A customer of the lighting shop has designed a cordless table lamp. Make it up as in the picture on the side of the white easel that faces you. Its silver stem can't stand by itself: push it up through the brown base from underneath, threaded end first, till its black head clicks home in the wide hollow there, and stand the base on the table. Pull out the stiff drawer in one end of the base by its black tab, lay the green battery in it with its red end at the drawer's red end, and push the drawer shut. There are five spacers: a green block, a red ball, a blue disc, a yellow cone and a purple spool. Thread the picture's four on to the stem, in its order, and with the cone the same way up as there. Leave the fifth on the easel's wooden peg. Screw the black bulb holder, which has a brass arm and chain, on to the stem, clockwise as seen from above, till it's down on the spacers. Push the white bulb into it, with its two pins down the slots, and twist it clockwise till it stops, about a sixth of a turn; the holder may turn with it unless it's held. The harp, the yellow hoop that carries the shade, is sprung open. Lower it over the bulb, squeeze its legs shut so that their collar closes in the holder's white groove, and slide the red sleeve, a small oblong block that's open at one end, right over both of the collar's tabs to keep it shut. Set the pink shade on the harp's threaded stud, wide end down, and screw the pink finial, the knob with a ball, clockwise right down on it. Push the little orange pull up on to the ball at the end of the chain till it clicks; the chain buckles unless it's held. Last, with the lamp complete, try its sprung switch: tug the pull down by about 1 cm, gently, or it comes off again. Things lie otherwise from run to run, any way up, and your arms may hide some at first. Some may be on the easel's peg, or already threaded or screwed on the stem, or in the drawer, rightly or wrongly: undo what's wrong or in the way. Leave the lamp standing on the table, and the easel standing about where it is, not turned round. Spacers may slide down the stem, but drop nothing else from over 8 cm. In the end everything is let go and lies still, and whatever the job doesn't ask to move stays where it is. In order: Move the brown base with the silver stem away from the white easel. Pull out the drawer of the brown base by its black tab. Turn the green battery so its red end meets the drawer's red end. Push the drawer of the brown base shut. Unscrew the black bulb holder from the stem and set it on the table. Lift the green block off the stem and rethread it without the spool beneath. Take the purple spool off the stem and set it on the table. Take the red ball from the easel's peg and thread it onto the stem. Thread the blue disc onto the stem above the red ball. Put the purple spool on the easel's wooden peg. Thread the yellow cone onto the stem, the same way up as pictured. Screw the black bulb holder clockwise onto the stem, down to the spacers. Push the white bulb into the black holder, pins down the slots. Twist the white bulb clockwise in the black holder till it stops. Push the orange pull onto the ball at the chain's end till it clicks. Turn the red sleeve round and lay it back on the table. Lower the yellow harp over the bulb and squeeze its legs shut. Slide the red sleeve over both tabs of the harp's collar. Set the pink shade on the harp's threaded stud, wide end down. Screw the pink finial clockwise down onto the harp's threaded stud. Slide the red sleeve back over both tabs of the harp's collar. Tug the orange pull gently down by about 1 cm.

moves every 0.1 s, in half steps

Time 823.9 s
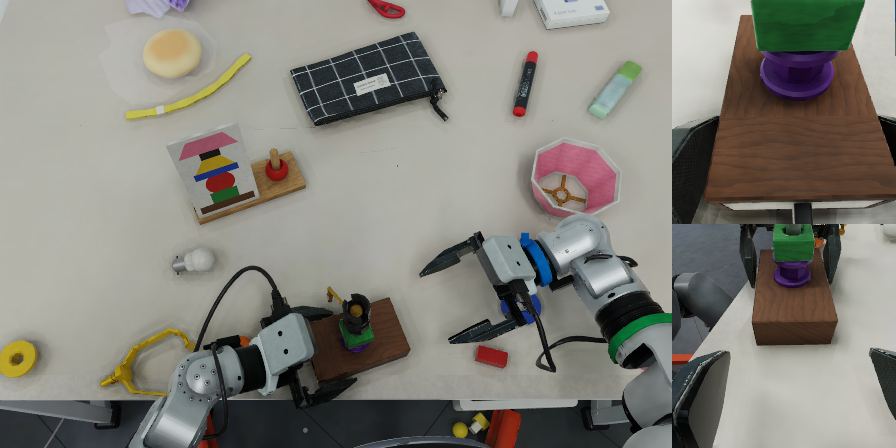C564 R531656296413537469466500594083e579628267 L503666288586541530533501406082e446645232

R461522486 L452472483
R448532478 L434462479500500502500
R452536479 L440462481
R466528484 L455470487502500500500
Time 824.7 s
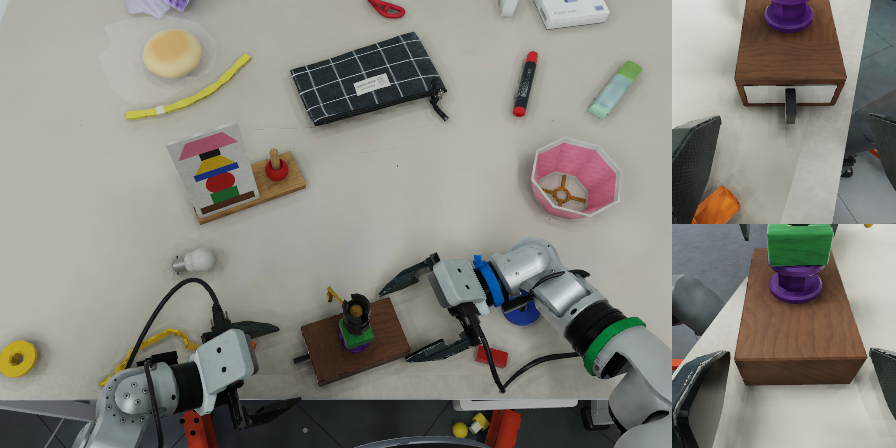C564 R520663292413538468466500594083e576631267 L487662282583547529533501406082e438638224

R487510493 L476496495500500502500
R489506495 L478498498500498504500
R487506494 L486496498500498502460
R487508493 L492496501500498500460
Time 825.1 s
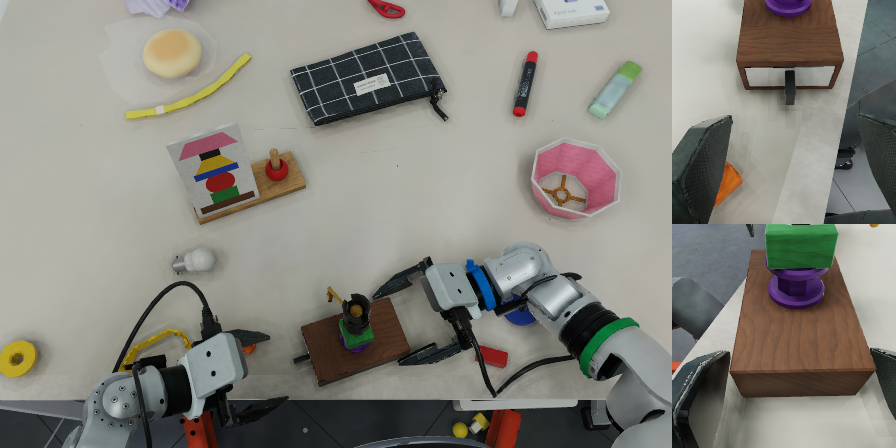C564 R517664292412537469466500594083e576632267 L484662281582549529533501406060e437636223

R487508493 L498494502500500498460
R489508493 L498496502500500498474
R492508495 L496496502500500498486
R498506496 L496496502
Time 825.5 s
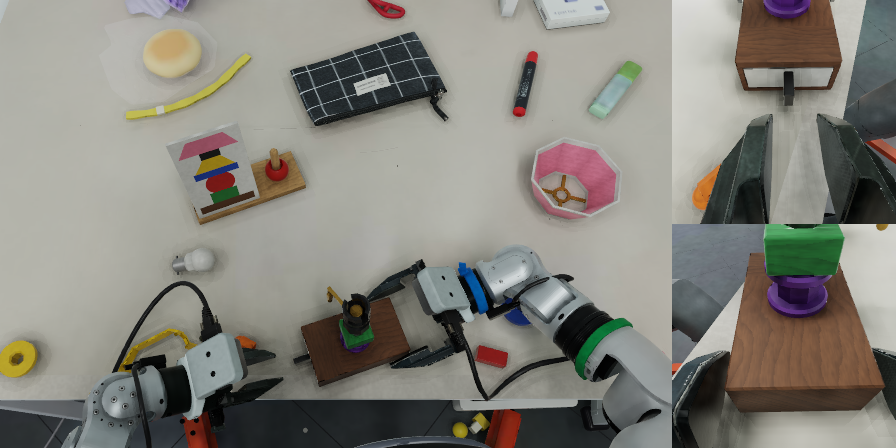C564 R515665291412537468466499594083e575632267 L484662281582549529533501405024e437636223

R500506496500498500475 L498496504
R502504498500498500475 L498496504
R502506498500500500486 L498496504
R502506500500500498489 L498496502
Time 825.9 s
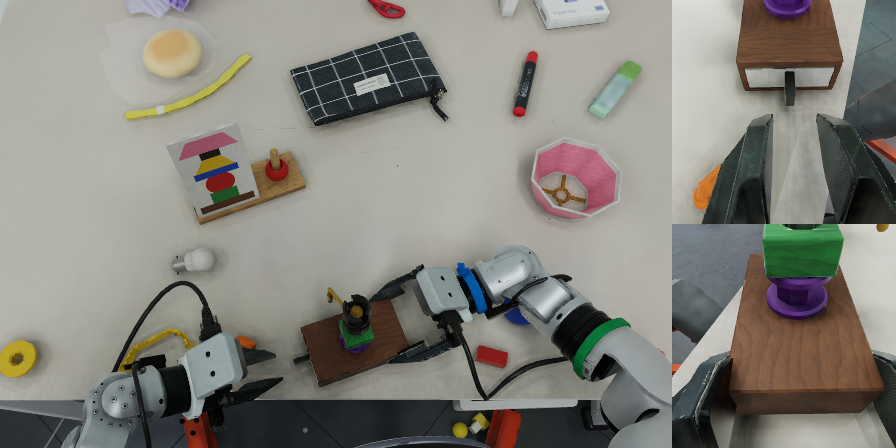C564 R515664291412536468465499594070e575632267 L484662281582549529533501405024e437636223

R502506500500500498489 L498496502
R502506498500500498489 L498496504
R502506498 L498496504
R504506498 L498496502
R504506498 L498496502
R502506498 L498496502
R504506498 L498496502
R504506498 L498496502
R504506498 L498496502
R504506498
R504506498
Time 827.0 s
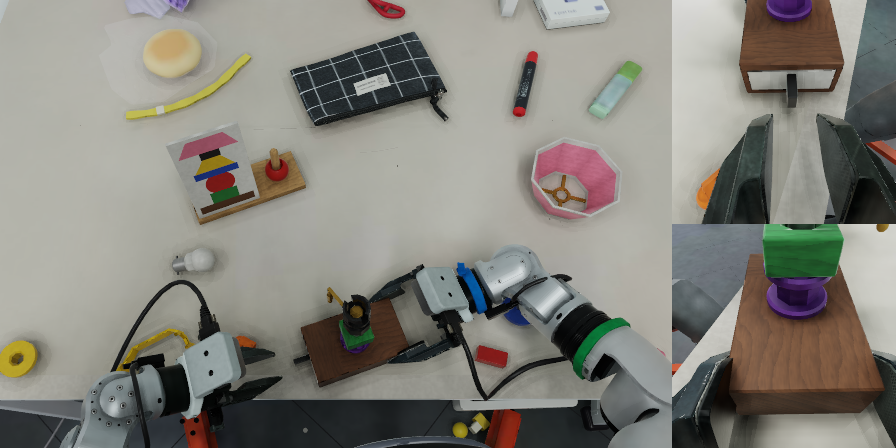C564 R515664291412536468465499594070e575632268 L484661282583548529533501406024e437637223

R502506498
R502506498
R504506498
R504506498
R504506498
R502506498
R502506498
R504506498
R504506498
R504506498
R504506498
R502506498
R502506498
R504506498
R504506498
R504506498
R504506498
R502506498
R502506498 L525514509
R504506498 L549528515502502502500
R504506498 L555534516
R504506498 L543534509
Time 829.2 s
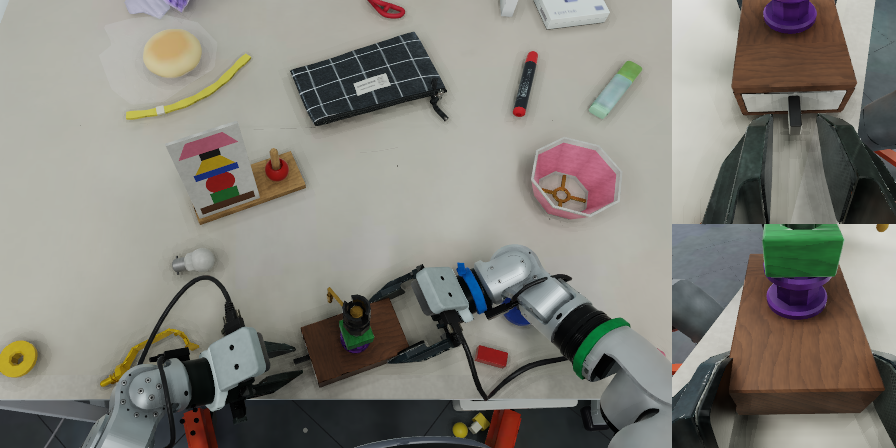C564 R515664291412536468465499594070e575632268 L491664284583548529532502405024e439640226

R504506498 L524522505
R502506498 L514512502
R502506498 L506504501500500500476
R504506498 L506502501500500500476
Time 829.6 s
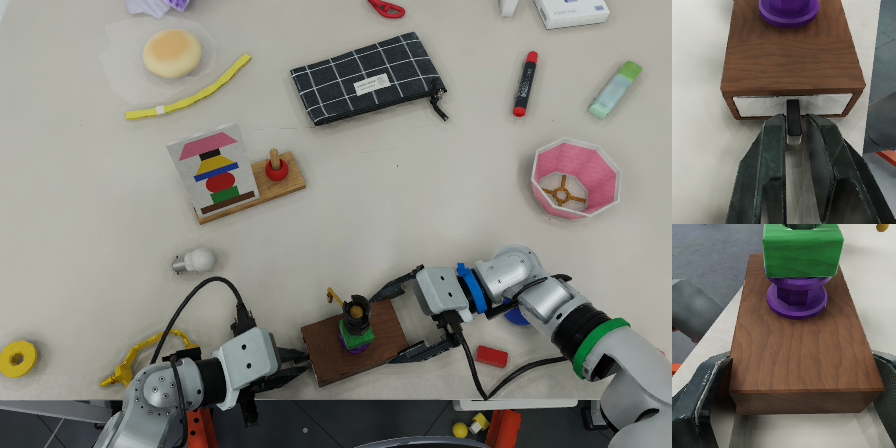C564 R515664291412536468465499594070e575632268 L492666284582549529532501405009e440641227

R504506498 L506500501500500500489
R504506498 L506500501500502500494
R502506498 L506500501500502500494
R502506498 L506500501500502500494
R504506498 L490500495
R504506498 L475500489
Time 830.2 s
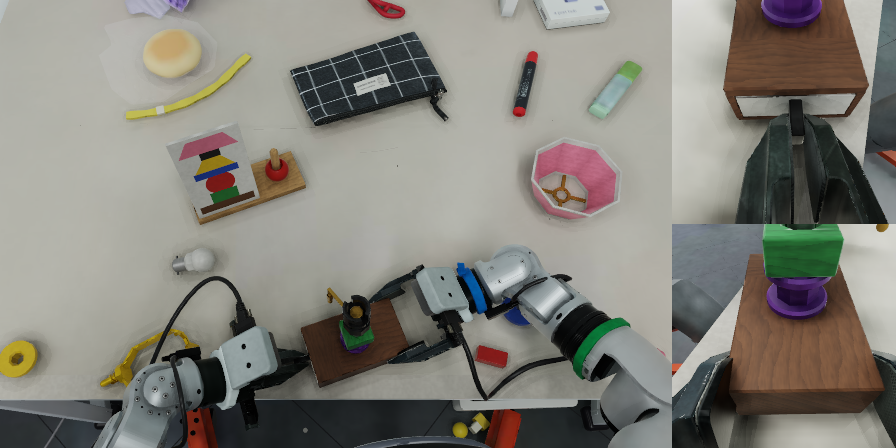C564 R515664291412536468465499594070e575632268 L492666284582549529532502405007e440640227

R504506498 L459500487
R504506498 L457500487
R502506498 L467500490
R504506498 L473500491
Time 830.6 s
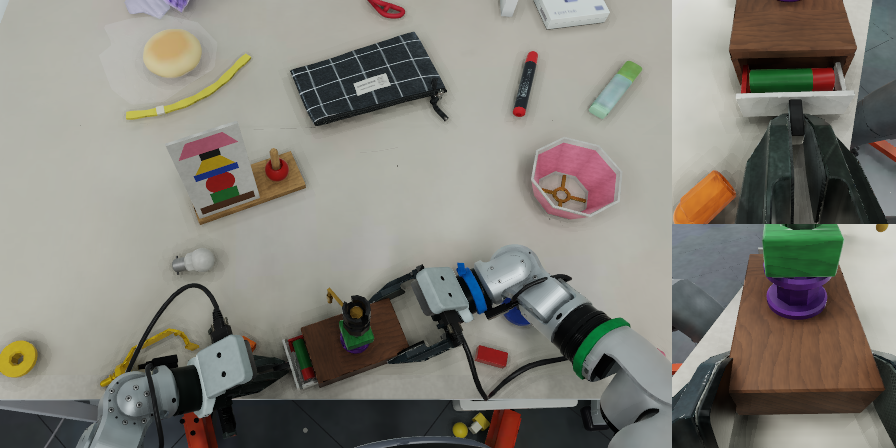C564 R515664291412536468465499594070e575632268 L486666282583548529532502405007e438639224

R504506498 L475500491
R504506498 L475500493
R504506498 L477500493
R504506498 L481500494
